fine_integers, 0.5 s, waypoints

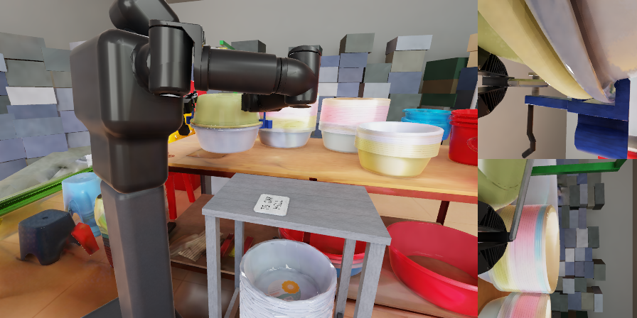R 603 24 337, 88 48 1, 48 -88 -1, 12. L 438 328 334, 82 43 37, -47 89 1, 12. Camera -275 -706 360, 68 68 -28, 71 -71 0
60314,2360,33718,-19274,-4788,-19503,1209,43818,32791,33362,-2801,11696,4305,1209

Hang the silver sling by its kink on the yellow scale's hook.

60191,3924,33452,-19175,-4930,-19291,0,42679,33791,33037,-2893,11747,4550,0
